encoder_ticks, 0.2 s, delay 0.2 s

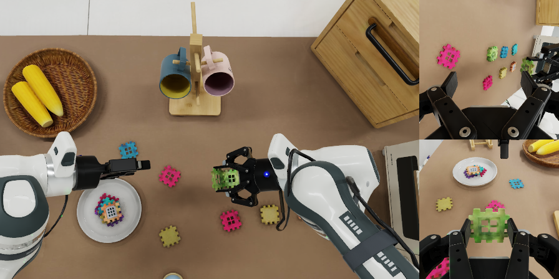R joints -4 8 25 -124 67 128 -118, 497 -26 169, -5 81 -59, 100 8 2, 54. L joints 2 1 -10 -130 -66 122 26, 528 168 178, 9 -77 -63, 11 -62 78, 87. Camera 487 4 911, 15 -1 -99, -2 -100 1
2000,2136,2331,635,2810,3499,704,54,2066,2054,1930,571,1301,3441,2345,87

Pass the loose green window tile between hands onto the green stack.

2059,2144,2321,629,2516,3621,947,42,2030,2126,1925,635,1577,3571,2100,88
